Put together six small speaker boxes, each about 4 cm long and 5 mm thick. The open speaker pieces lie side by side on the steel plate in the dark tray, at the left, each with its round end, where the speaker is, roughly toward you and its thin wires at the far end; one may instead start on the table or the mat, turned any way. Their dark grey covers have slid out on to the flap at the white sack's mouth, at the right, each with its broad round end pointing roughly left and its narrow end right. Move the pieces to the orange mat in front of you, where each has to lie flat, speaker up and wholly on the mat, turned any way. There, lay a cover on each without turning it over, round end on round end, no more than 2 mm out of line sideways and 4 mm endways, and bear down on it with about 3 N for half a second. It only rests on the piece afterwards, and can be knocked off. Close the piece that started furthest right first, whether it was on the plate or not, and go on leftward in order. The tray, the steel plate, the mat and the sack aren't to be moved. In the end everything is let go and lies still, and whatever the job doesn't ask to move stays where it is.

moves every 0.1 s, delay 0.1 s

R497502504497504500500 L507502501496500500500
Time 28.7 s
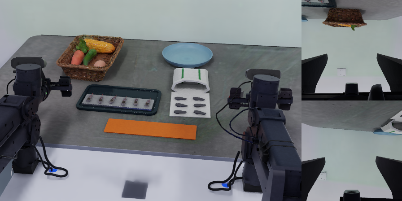C532 R579659510521525595402507520088 L424657529509521597400502509088

R494504507494507500500 L515505501492501500500
R491506516488519502491 L532506504484501501489
R487507524483528503491 L545502507478500501489
R481510533480538508485 L560503510472500501482
R479515535478544513489 L567508511468499501488
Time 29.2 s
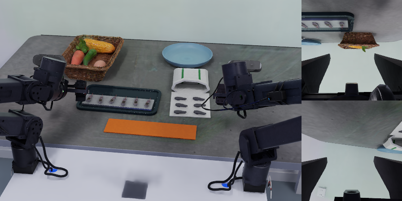C532 R570664520543550575410515541077 L443667529512555583401500515072

R476523532477546520484 L573514510464500503482
R476527526476547523488 L574518507462501504488
R474528524479547527484 L574521505460502505483
R473528522482547530489 L573521503459503507488
R470527524487547532484 L566520501463504508485
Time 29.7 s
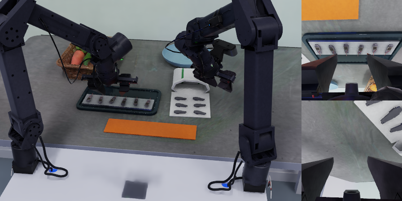C532 R555674539547586518451509587054 L478676534508593535402502518045

R469526525491547533488 L558518499466504509490
R472523522495543530486 L539511498476503507492
R474521521499540527491 L523507497483502506500
R480516514500529519493 L508501497491501504500
R487513509500520512500 L503500499497501502500
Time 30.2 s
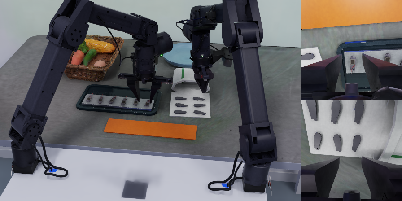C532 R541682553505600498509502600036 L496682533501600500402501521034

R495509502499510505500
R500507498498505501500 L502498502
R502506496497502499500 L502498502
R503506495497502499500 L502498503
R503505495497501499500 L501499502
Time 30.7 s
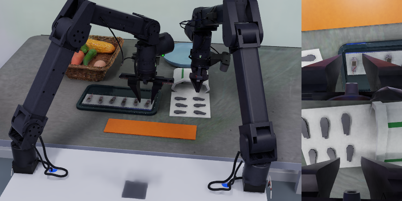C532 R539683555499600500517501598035 L497682533500600499402500522034

R503506495497501499500
R502504496497501499500
R502503497
R501501498
hold
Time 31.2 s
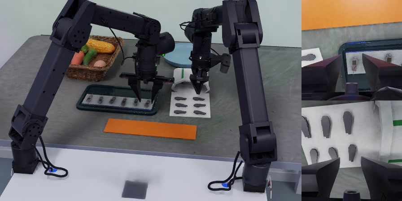C532 R540684553500600497518503598035 L496682533500600499402500522034

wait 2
R499502501 L500501507
R498504503500499499500 L500502514
R498510502 L499507522
R499515501 L498511526
R499517501 L498515517
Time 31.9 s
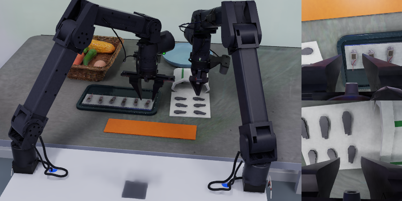C532 R539687553501600496518504598035 L497684541500600500402500522034

R499517502 L499517507
R500512502 L501514501
R500509503 L501511501
R500505502 L500506500
R500504501 L500504500
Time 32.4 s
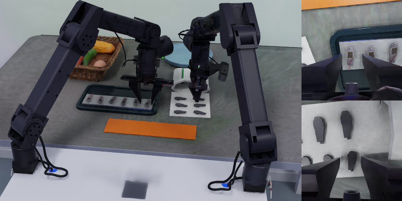C532 R539692554500600496518504598035 L496689543499600499402499522034

R501502501 L500504499
R501503501 L500505499499500500500
R501503500 L499505499
R501503500 L499504499
R501503500 L500504499
R501503500 L500504499
R501503500 L499504499
R501502500 L499504499
R501502500 L500504499
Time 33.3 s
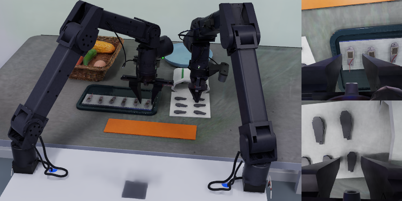C532 R539692554500600496518503598035 L496689543500600499402500522033

R501503500 L500504499
R501502500 L500504500
R501502500499500499488 L500503500499500500475
R501502500499500499488 L500502500499500500475
R500502499499500500488 L499502499500500500487
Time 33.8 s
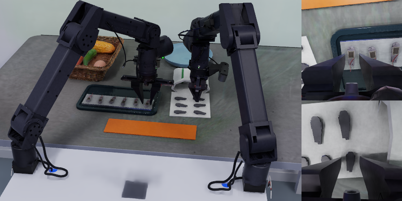C532 R539692555501600498518502598025 L497689543500600499402500522013

R500503496498500500493 L499502499
R500502496498500500490 L499502499
R500502496498500500492 L499502499
R500502496498500500491 L500496500501500500505
R500502496498500500493 L501490501502500498500
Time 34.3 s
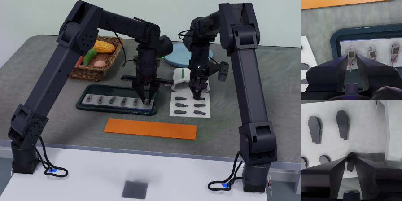C532 R539692555501600498518502598015 L497689543500600499402501522013

R499496498500500501494 L504488496
R499490500501500501494 L507486490
R500486499500500501490 L516484475501499499500
R500482499498500500490 L522483463500498500500
R499479502499500500504 L529487449500497501500
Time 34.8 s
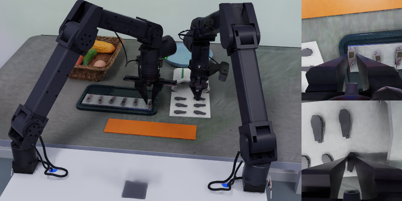C532 R540691554502600497518503598015 L500687537501600500403501523013

R498480501 L533490442500496501500
R498488499500500501490 L532494444500496500500
R498492500 L528496450500495500500
R498493501501500501504 L520502465500495500500
R498493502 L514507477500496500500
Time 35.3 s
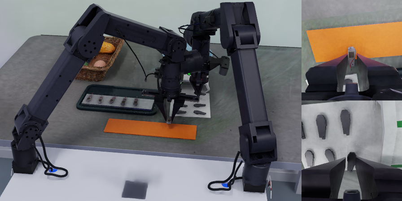C532 R540687554502600495518504598015 L515686511499600499402500522013

R498493502501500501490 L508510490501497499500
R498494501 L504512498501497499500
R498496500500500501504 L501509501
R498498500 L501504501
R499500500500500500490 L501500501501499499514
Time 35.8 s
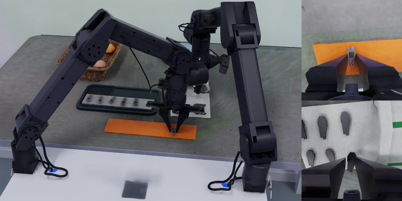C532 R539686555501600496518504598015 L517692507499600498402499519013

L501500501501499499514
R500500500500500500504 L503494502501499497510
L505488502501499496500
R501500500500501500490 L503483505501499496500
R501500500 L498479507501499497500
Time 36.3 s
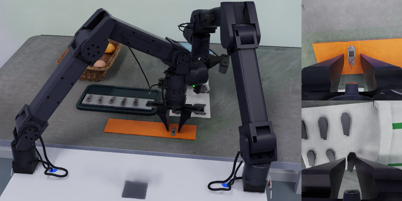C532 R539686554501600496518504598015 L518691507500600499402500519026

R501500501500501500504 L486477520501497498500
L474479531500496500500
R501500500500500500490 L458485546500494501500
R500501500 L449491554500493501500
R500501500500500500504 L448493556500494500500
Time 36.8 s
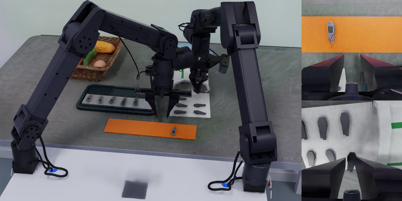C532 R539686555501600496518504598015 L503686524499600499400500510026

L452492555500495500500
R500500500500500500490 L465494541500497499500
L475496530500498499500
R500500500500500500504 L489500514
L497501506
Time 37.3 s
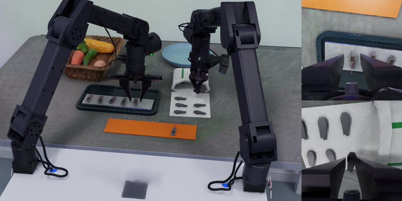C532 R539686555501600496518504598015 L486687542499600498400499502026

R500500500500500500490 L502499500
L502497500
R500500500500500500504 L502496500
L502496500
R500500500500500500490 L502496500
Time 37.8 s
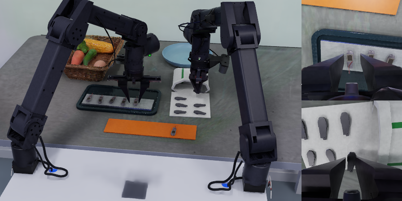C532 R539686555501600496518504598015 L486687542499600498400499503026

L502495500
R500500500500500500504 L502496500
L501496500
R500500500500500500490 L501496501
L501497501
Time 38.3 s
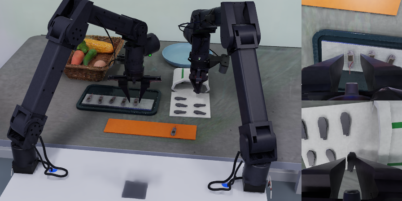C532 R539686555501600496518504598015 L487687542500600498400500503026

R500500500500500500504
hold
R500500500500500500490
R497500495500495500490 L499500504
R495500489500490499504 L499502508500498500500
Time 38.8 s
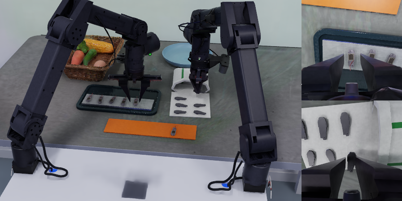C532 R539686554501600496518504598015 L487686542500600499400500503026

R486499475501475499500 L499507506
R480498465502464500490 L498512502
R473498454503452500490 L499512500
R471498449504445500504 L499511499
R469498446504441500500 L499509499
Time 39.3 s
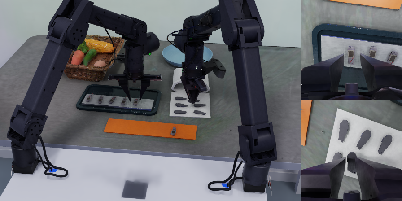C532 R532686536503600496470504595015 L487688544500600499400500502026

R469498446504440501490 L499507499
R472498449504443501490 L499506500500500501495
R473498453503447502504 L499506499500500501495
R478499466503460502500 L499506499500499501484
R483500475502470502500 L499505499500499501486
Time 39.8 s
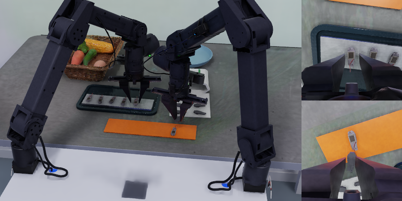C532 R519686508502600501406502533015 L487689544501600499400501502016

R490504489502483501490 L499503500500500501493
R494507497502492501490 L498503500
R497507502502497501504 L499497502501500500500
R497506502 L500490503502500498500
R499505503500499501500 L500488502501500500505
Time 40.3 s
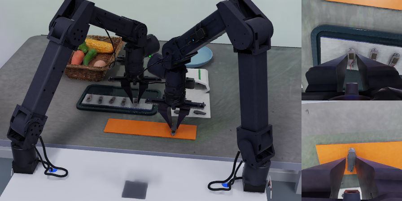C532 R517688505501600502402501520015 L487689544501600499400501502013

R501506502499499500490 L501486502499500501500
R501504501 L501485501
R499502502501499500504 L500488500
R498500502 L499492499
R498500502 L500494500
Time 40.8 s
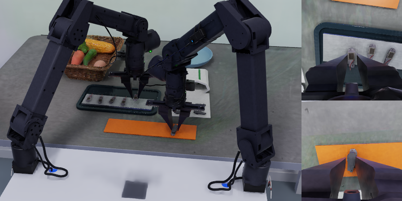C532 R518690505502600501402502520015 L487685545499600499400499502013

R498500502501499501490 L501495500
R498500501 L501495500
R499500501501499500504 L501495501
L501496501
L501496501
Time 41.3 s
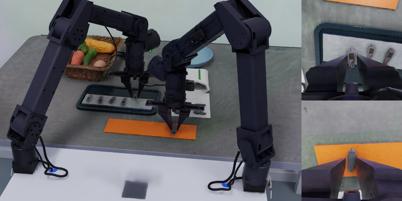C532 R518690505502600501402501519015 L487685545499600498400499502013

R500500501500500500490 L501497501
L501497500
R500500500500500500504
hold
hold
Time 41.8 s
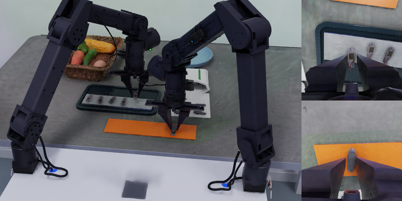C532 R518690505501600502402501519015 L487684545500600499400500502013

R500500500500500500490
R498500499
R495500497499499501504
R496500497
R497500498
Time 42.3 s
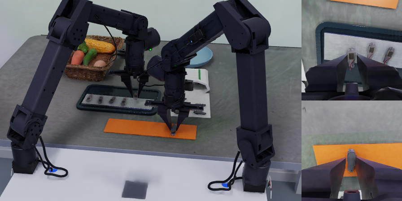C532 R517690505501600502402501518015 L487684545500600499400500502013

R500501500
R502501500
R501502500
R500502499499500500500
R499502499
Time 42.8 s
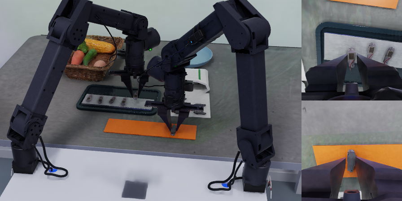C532 R517690505501600501402501518015 L487684545500600499400500502013

R500502499499500500490
R500501499
R500502499499500500504
R500502498
R500502498499500499500
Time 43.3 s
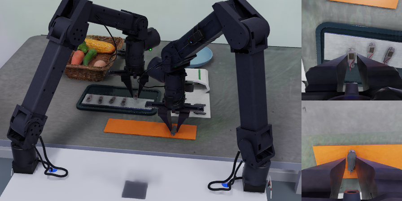C532 R518691505502600501402502518015 L487684545500600499400500502013

R500502498
R500502498
R500502499
R500502499
R500502498
R500502499
R500502499
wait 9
R499495501500500502500
R497489503502501503500
R497486504502500503500
R499484505501500501500
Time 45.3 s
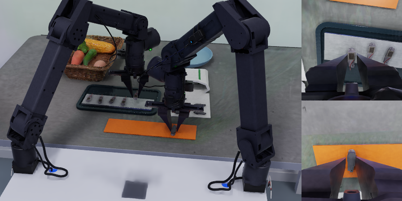C532 R517689506501600502402500518015 L487684545500600499400500502013

R501486508498500499500
R502487511497500498500
R503492509496500498500
R503497506497500499500
R503499502
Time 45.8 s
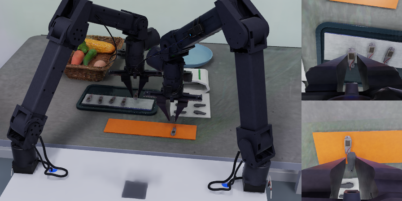C532 R517685511502600501402502518015 L487684545500600499400500502013

hold
R500498499
R499498499
R499498499
hold
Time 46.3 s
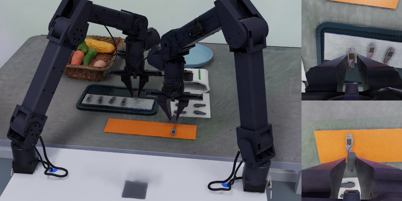C532 R517685511502600499402502518015 L487684545500600499400500502013

hold
hold
hold
R499500495
R498500489501500501500
R496502485502501502500
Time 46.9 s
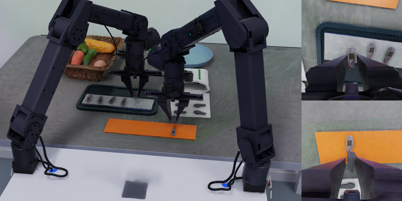C532 R518685508503600498402503517015 L487684545500600499400500502013

R494503486504501503500
R495506492503501502500
R497508498
R498508502
R499507502
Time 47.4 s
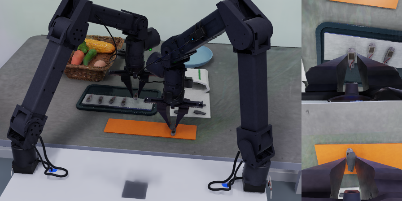C532 R516688504500600501402500517015 L487684545500600499400500502013

R501506502
R503507501499501499500
R502505501
R501503501
hold
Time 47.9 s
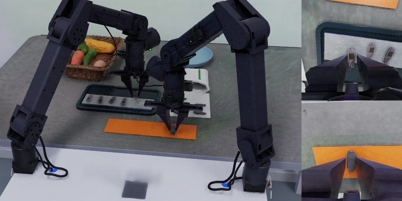C532 R517690505501600500402501518015 L487684545500600499400500502013

hold
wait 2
R500501500
R501502500
R501503500
R501502500500501499500
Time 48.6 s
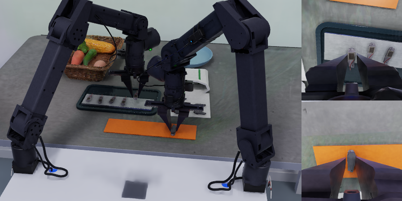C532 R517690505501600500402501518015 L487684545500600499400500502013

R501502500
R501502500
hold
R501502500
R501502500500501499500
R501502500
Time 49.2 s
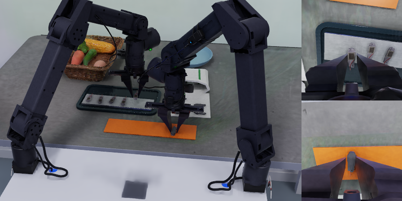C532 R517691504502600499402502518015 L487684545500600499400500502013

hold
hold
hold
hold
hold
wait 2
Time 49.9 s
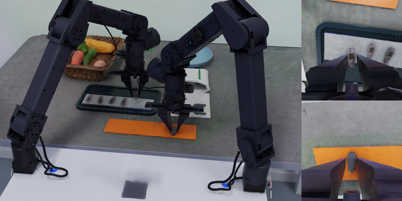C532 R518691504502600499402502519015 L487684545500600499400500502013

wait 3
R500497502501500501500
R499493503
R499494503
R499495502
R500497501
R500498501
R500499501
hold
R500500500
R500501500499499500500
R500501500
R500501499
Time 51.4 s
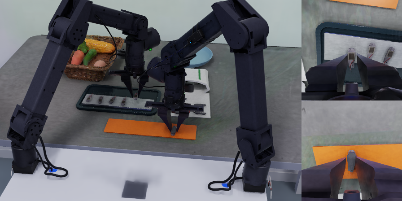C532 R517691505502600499402502519015 L487684545500600499400500502013

R500501498
R500502498
R500502498499499499500
R500502499
R500501499
R500501498
R500501498
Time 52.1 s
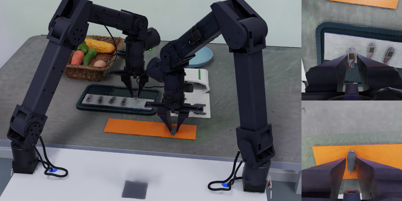C532 R517691505503600499402503519015 L487684545500600499400500502013

R500501499
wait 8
R500501499499500500514
R500501499499500500513
R500500499500500501509
R499498500
R497492503502500503500
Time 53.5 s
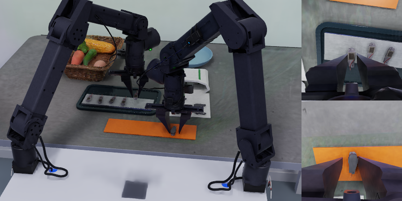C532 R518692504503600498402504519025 L487684545500600499400500502013

R496486506504500504500
R501484510503506502500
R506486514501512501500
R518490526500527500500
R526492537499539499500
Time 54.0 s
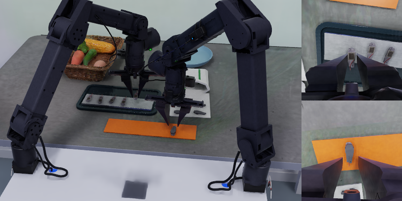C532 R519686510500600502405499532025 L487684545500600499400500502013

R534496548498552499500
R538499554498559498500
R538500552498559498500 L503500495
R537501549497556499500 L506500489500501500500
R527503535497543499500 L514500474500503500500
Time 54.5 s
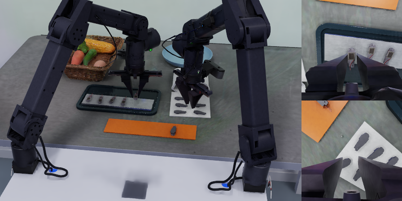C532 R534685537500600499462501593025 L488684543499600498400499503013

R520505524497533499500 L521500464501505500500
R509505509498518499500 L529500450501506499500
R505505502499509500500 L533500444501507499500
R501504499499503500500 L532501446501506500500
R501503499 L529503450501505500500
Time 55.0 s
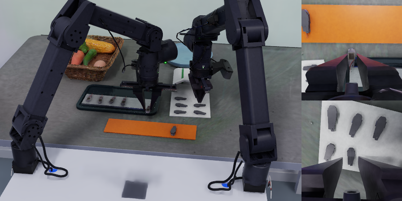C532 R539687543500600498490502599025 L499684522500600498401500513013

L520509465501503500500
L513514477
L506517491
L502520498501500501500
L501516501
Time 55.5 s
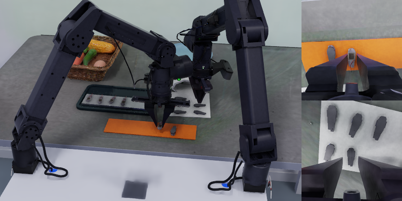C532 R539687543500600497490503599025 L507688508500600498402500518013

L500511502
L499506502501500500514
L499503502501500501514
L501496503502500499509
L503490504503499497500
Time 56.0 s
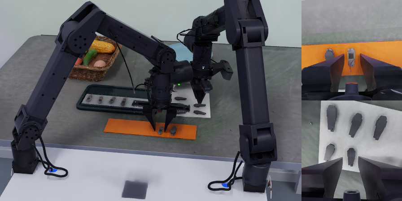C532 R539688543500600497491503600025 L507691508500600498402500518026

L500485506502499498500
L497485508
L483486520
L473486531
L458491547500499501500
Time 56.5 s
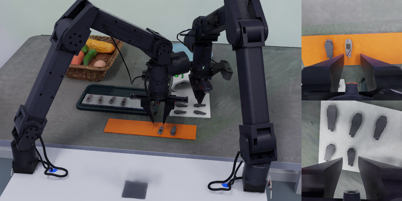C532 R539688543500600497491503600025 L503684515503600500401503516026

L449498553499499502500
L446501554499499503500
L449500552
L462502539500502501500
L473504530500502501500
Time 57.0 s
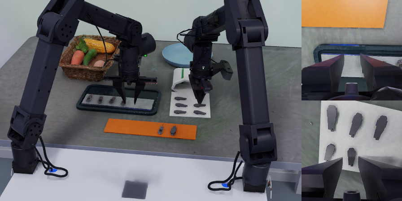C532 R539688543500600497491503600025 L480684539500600500401500511026

L488507515
L496508507
L500505502
L501503502
L500502502
